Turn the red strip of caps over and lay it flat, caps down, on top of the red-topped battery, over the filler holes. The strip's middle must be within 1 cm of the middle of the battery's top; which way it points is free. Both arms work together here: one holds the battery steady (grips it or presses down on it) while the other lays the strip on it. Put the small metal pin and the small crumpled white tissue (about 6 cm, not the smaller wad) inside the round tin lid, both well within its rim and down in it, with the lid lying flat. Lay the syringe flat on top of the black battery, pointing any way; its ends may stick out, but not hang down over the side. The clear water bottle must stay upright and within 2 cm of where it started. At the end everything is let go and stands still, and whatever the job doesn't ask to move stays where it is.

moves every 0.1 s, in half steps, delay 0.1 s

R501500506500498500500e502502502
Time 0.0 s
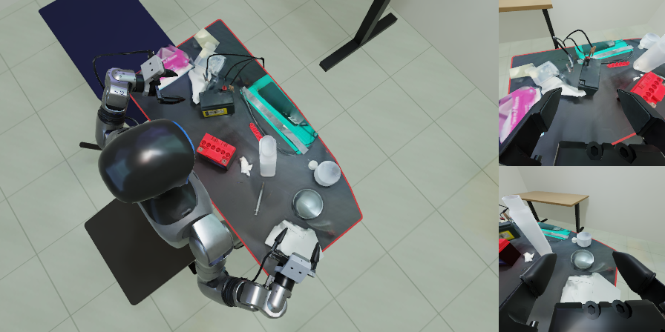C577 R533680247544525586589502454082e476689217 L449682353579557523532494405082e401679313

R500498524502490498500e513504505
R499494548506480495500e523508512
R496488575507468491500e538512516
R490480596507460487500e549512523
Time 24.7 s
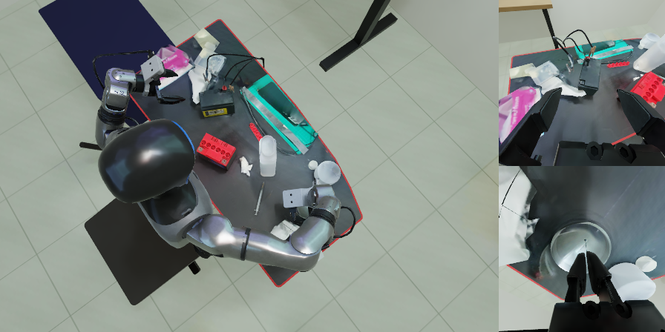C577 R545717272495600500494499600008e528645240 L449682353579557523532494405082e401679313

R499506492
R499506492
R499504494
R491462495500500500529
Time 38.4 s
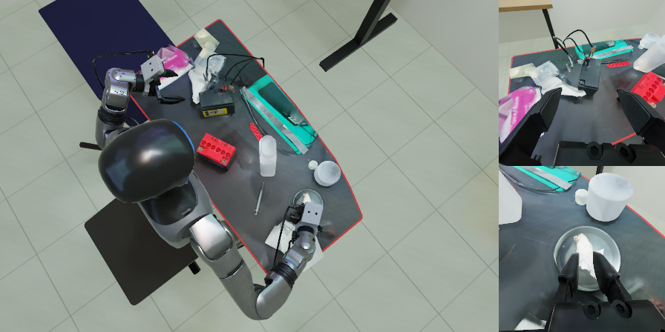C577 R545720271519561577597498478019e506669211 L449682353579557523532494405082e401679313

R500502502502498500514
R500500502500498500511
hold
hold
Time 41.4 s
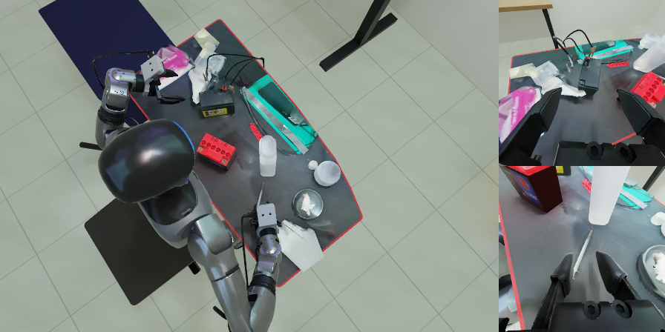C577 R508714271487557581599500515032e500657203 L449682353579557523532494405082e401679313

R489506495
R492504497
R496502498
hold
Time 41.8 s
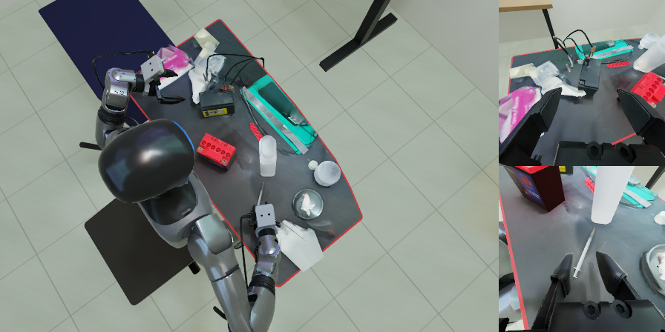C577 R507715271486557581599501516032e500657203 L449682353579557523532494405082e401679313

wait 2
R497510506500498500500
R495520515
R496528519498496500500
R495528509
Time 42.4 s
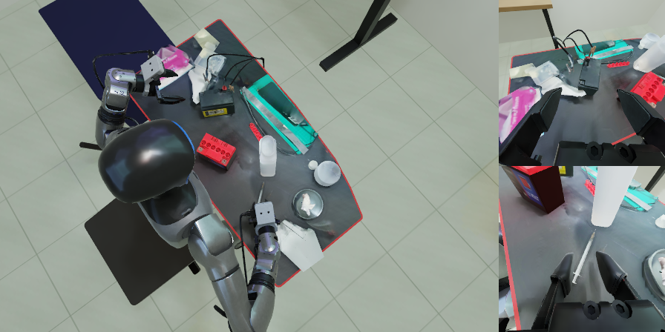C577 R507716273486556582598500517032e500660204 L449682353579557523532494405082e401679313

R496530500
R498532496
R502526498498500500495
R500518498500500500495
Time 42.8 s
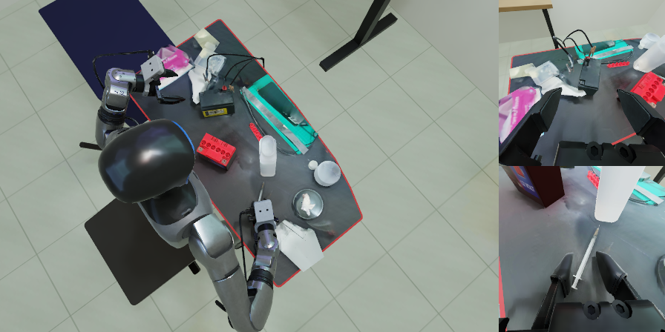C577 R506721274485557581598501518031e500665205 L449682353579557523532494405082e401679313

R500508500500500500470
R500504502500500500472
R504504500498500500487
R504506496498502500495
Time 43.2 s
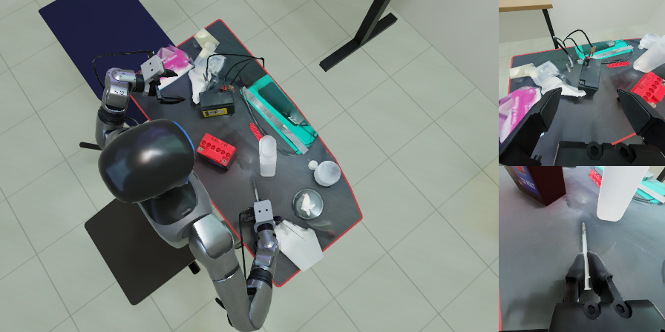C577 R505722275483556581598501519006e499666205 L449682353579557523532494405082e401679313

R504506496498502500495
R504506496498502500495
R498472516
R492438537
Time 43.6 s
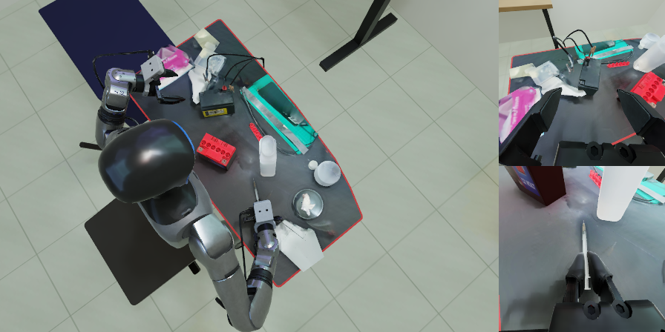C577 R506721275483556581598501520006e500666205 L449682353579557523532494405082e401679313

R484408556
R479396567
R476396565
R476398561
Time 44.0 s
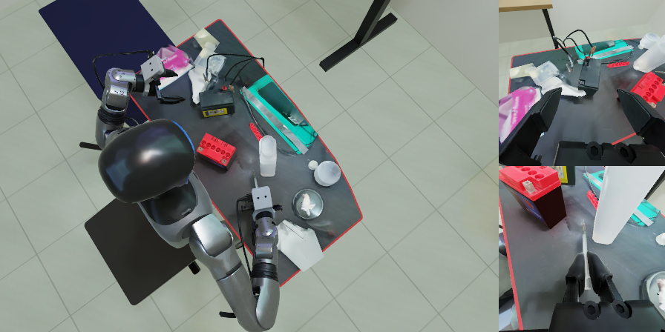C577 R505708283485558580598499519006e506661207 L449682353579557523532494405082e401679313

R471402555
R471406551
R469412547495498507495
R468418543493498509495
